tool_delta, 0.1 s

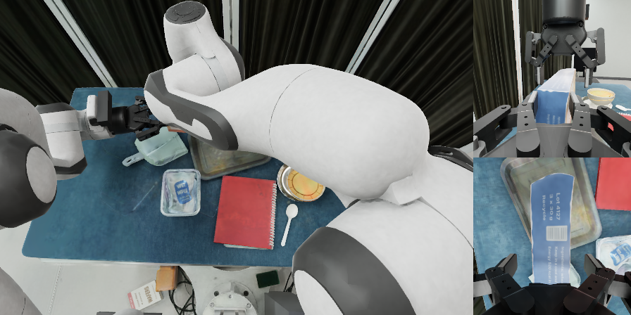R -87 656 395, -2 100 -1, -7 -1 -100, 85. L -184 656 398, 99 0 16, 16 0 -99, 39. Camera 843, 1 93 38, 100 -1 0

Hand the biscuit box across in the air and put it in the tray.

R500499508500499500460 L500500500500500500461
